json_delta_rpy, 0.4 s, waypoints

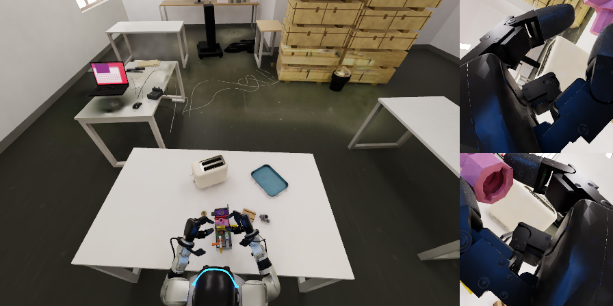R 277 -26 212, 4 99 -13, 71 6 71, 34, tips 4 63 132, 2 106 128, -40 44 61. L 253 43 228, 34 -87 -35, -63 6 -78, 26, tips -3 -69 131, -3 -100 133, -41 -42 56. Camera -64 -54 1088, 67 3 -74, 4 -100 0

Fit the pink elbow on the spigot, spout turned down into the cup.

{"right": {"position": {"x": 21.3, "y": 16.9, "z": 6.0}, "rotation": {"roll": 11.0, "pitch": 30.2, "yaw": 19.0}, "grip": 0.00, "index": {"index_x": 0.0, "index_y": 0.1, "index_z": 0.0}}, "left": {"position": {"x": -2.5, "y": 11.9, "z": 2.0}, "rotation": {"roll": 7.9, "pitch": -29.7, "yaw": 14.0}, "grip": 0.35, "thumb": {"thumb_x": 0.3, "thumb_y": -1.6, "thumb_z": -0.4}, "index": {"index_x": 0.4, "index_y": 1.4, "index_z": -0.4}}}
